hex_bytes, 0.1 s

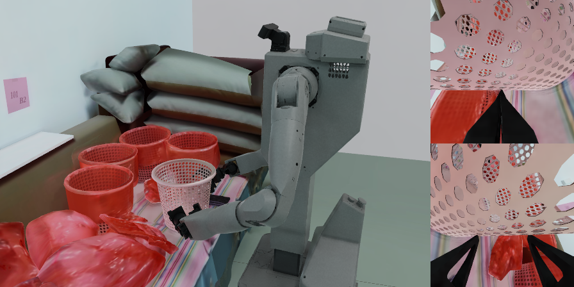R -100 883 1801, -84 24 -49, -40 -88 25, 89. L -181 904 1558, -34 22 91, 42 91 -6, 0. Camera 1016, 0 34 94, 100 0 0

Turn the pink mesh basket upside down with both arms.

83B88E7CF8117F780C0228487647DA7E37FD7FAFFF
